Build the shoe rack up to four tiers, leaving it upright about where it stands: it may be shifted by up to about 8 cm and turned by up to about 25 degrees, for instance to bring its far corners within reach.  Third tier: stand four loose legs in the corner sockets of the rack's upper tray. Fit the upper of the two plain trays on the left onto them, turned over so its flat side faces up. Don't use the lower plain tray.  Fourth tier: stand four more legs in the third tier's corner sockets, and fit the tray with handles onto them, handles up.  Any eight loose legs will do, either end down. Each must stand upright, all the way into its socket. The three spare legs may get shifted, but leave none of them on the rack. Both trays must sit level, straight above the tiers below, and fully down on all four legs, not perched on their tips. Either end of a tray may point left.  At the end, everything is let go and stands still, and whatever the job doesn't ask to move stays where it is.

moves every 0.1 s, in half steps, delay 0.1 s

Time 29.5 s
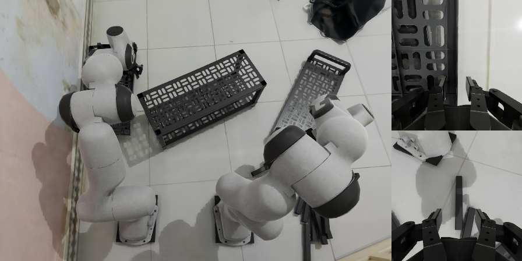C569 R608757322448582475455500589050e566631279 L417782431500600499600500505026e431662328

L502500500500500502474
L502500500500500502483
L502500500500500502493
hold
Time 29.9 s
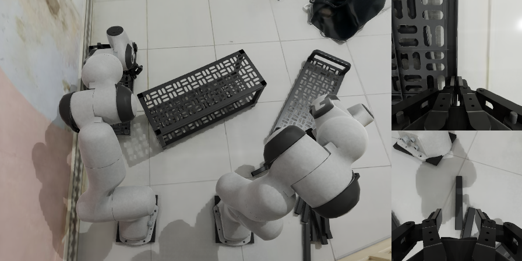C569 R608757322448582475455500589050e566631279 L418782432501600499600500505003e431662328

hold
hold
hold
hold
hold
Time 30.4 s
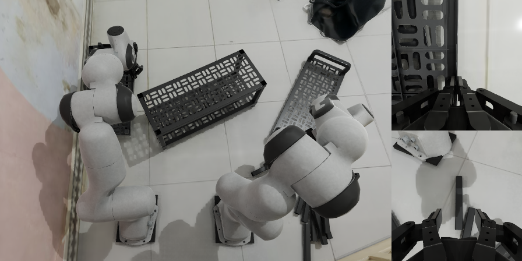C569 R608757322448582475455500589050e566631279 L418782432500600499600500504003e431662328

L496500498
L496500498
L496500498
L496500498
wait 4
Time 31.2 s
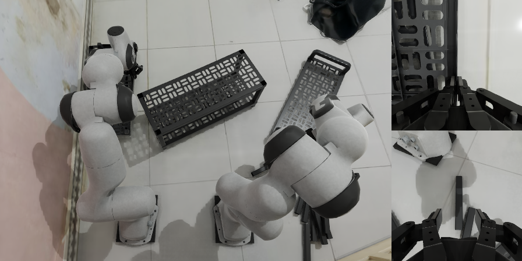C569 R608757322448582475455500589050e566631279 L418782432500600499600500505003e431662328

hold
L500486498
L500474498
L500458498
L500444498
L504420496
L505400494
L507382489
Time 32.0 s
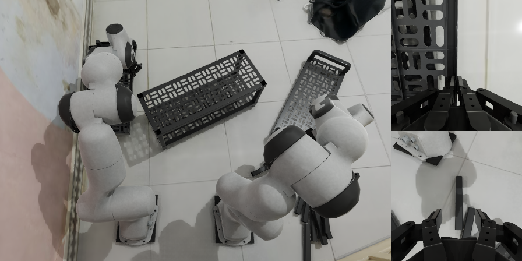C569 R608757322448582475455500589050e566631279 L417776433500600501600500505004e431659326

L507370487
L505356488496498498497
L505346488
L503338488496496498497
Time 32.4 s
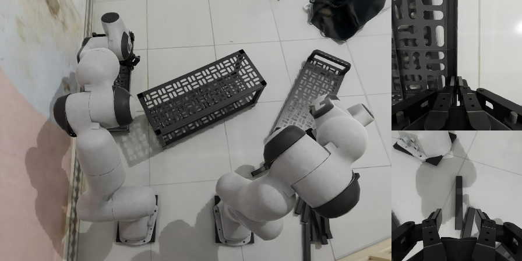C569 R608757322448582475455500589050e566631279 L418759433500600501600500505004e432653321

L505332488496494498497
L506332481496494498497
L510334475496496498497
L511338463
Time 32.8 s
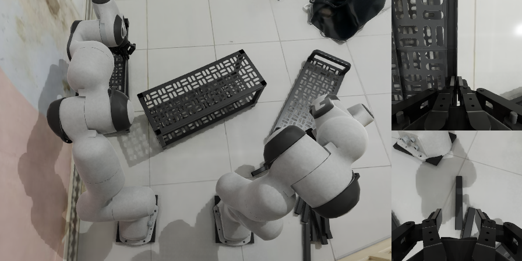C569 R608757322448582475455500589050e566631279 L417736432499600501600500508004e433647314

L512342453
L513344441494498499497
L512346431
L514346425
